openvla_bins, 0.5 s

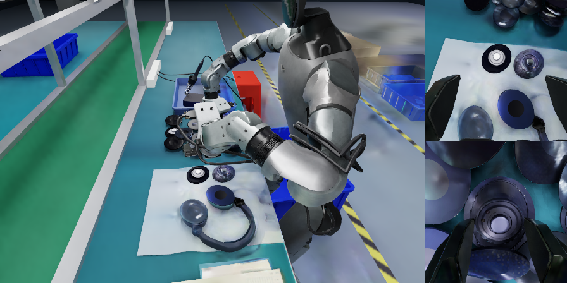R 4 -67 1000, 8 89 45, -86 29 -43, 44. L -18 17 639, -16 16 97, 97 -13 18, 80. Camera 555, 1 -81 -58

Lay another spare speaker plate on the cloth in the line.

131 119 86 128 128 128 0 128 128 128 128 128 128 255
